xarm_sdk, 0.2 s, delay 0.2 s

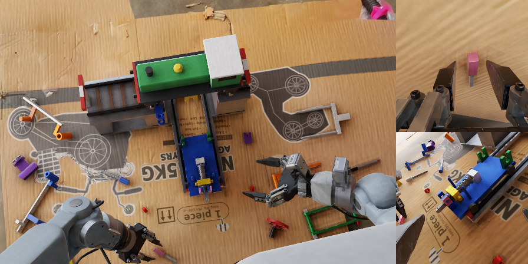R 276 -102 94, 40 82 -42, 72 -56 -41, 101. L 156 163 12, -28 -41 -87, 75 -66 7, 33. Camera 110 65 1206, 26 -6 -96, -22 -98 0
right.set_servo_cartesian([276.2, -101.7, 94.3, -135.3, -54.3, 13.1])
right.set_gripper_position(850)
left.set_servo_cartesian([156.5, 162.5, 11.7, 175.7, 29.1, 46.8])
left.set_gripper_position(279)

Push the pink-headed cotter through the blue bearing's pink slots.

right.set_servo_cartesian([276.4, -102.0, 94.5, -135.4, -54.3, 13.1])
left.set_servo_cartesian([156.8, 161.0, 10.5, 175.5, 29.2, 46.7])
left.set_gripper_position(234)
